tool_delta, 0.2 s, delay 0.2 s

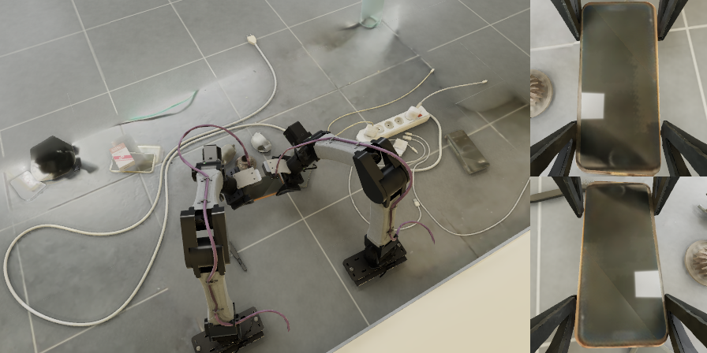R 34 1001 512, -61 77 -22, -33 1 94, 76. L -61 996 477, 52 83 19, 34 0 -94, 72. Camera 1090, 0 88 47, 100 0 0

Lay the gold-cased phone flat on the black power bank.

R500500500500500500458 L500500500500500500517
